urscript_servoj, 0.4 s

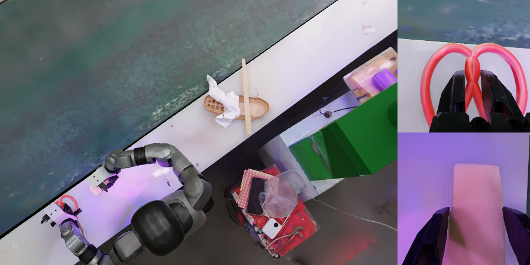R joints -74 -5 65 31 31 34 42, 253 144 20, -12 65 -75, 99 16 -1, 50. L joints 1 44 25 -15 -41 63 -6, 265 316 12, 69 3 -72, 6 -100 1, 14. Camera 9 -138 1468, 13 -9 -99, -59 -81 0
servoj([-1.2953, -0.0838, 1.1377, 0.5467, 0.5454, 0.5952, 0.7283]) # right
rq_move(100) # right
servoj([0.0153, 0.7704, 0.4407, -0.2582, -0.7229, 1.1019, -0.1061]) # left
rq_move(211) # left

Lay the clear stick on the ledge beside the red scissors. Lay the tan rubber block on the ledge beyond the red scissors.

rq_move(60) # right
servoj([0.0139, 0.7704, 0.4420, -0.2582, -0.7229, 1.1019, -0.1061]) # left
rq_move(155) # left
